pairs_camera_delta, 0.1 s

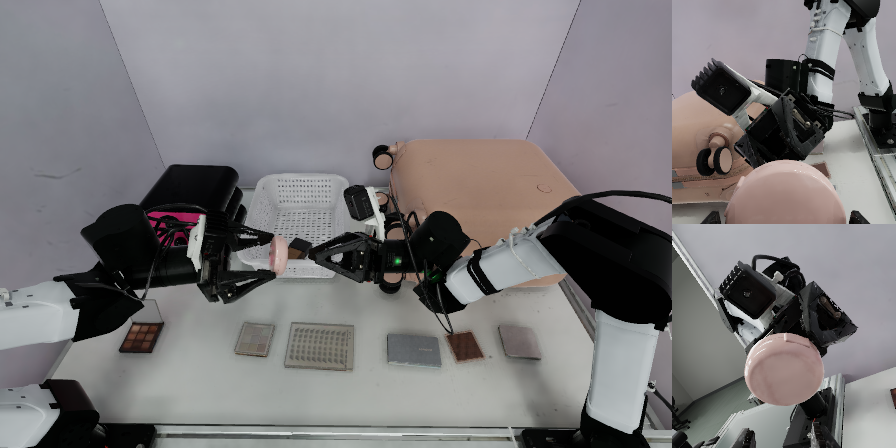R -26 50 533, -95 -3 -32, -32 -14 94, 27. L -102 48 510, 99 -10 8, 13 80 -58, 58. Camera 682, 0 -75 -67

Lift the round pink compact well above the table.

R: grip=-1 | L: position x=+10 y=-8 z=-3 rotation rx=+3.0 ry=+1.3 rz=-3.9 grip=-12
